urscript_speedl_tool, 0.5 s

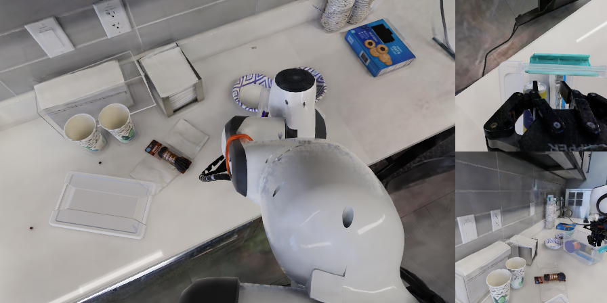R 151 770 296, 10 99 -9, -98 11 17, 43. Camera 863, 0 92 40, 100 0 0

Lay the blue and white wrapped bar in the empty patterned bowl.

speedl(in_tool([-0.045, 0.005, 0.045, 0.01, 0.01, 0.00]), a=5)
rq_move(129)
